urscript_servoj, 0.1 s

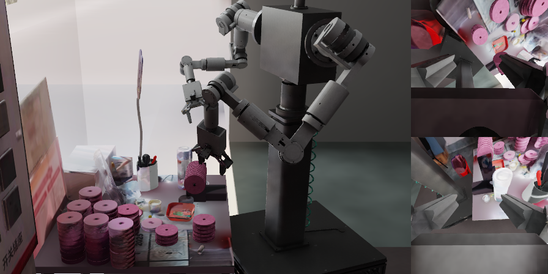R joints 63 -65 -53 -98 89 95 -71, 201 -431 294, 6 71 -70, 89 -35 -28, 74. L joints 51 84 -76 -95 -55 113 -92, 382 214 335, -18 -42 -89, 60 -76 24, 74. Camera 949 1670 1020, -33 -88 -34, -94 35 0
servoj([1.0998, -1.1353, -0.9185, -1.7166, 1.5465, 1.6552, -1.2380]) # right
rq_move(0) # right
servoj([0.8840, 1.4583, -1.3194, -1.6520, -0.9531, 1.9688, -1.6082]) # left
rq_move(0) # left

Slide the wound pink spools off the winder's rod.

servoj([1.0780, -1.1648, -0.9202, -1.6978, 1.5584, 1.6441, -1.3295]) # right
servoj([0.8953, 1.4772, -1.3174, -1.6440, -0.9390, 1.9499, -1.6293]) # left
